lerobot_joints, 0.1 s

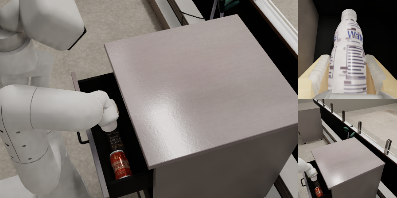R joints -9 0 73 142 54 8 -75, 265 111 -206, 8 58 -81, 100 -5 7, 67. Camera 111 -797 1018, 22 58 -78, 93 -36 0
{"j1.pos": -8.8, "j2.pos": -0.3, "j3.pos": 72.7, "j4.pos": 141.6, "j5.pos": 54.2, "j6.pos": 7.7, "j7.pos": -75.1, "grip.pos": 40}

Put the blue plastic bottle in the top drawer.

{"j1.pos": -8.6, "j2.pos": -0.1, "j3.pos": 72.5, "j4.pos": 141.6, "j5.pos": 54.1, "j6.pos": 7.5, "j7.pos": -75.0, "grip.pos": 35}
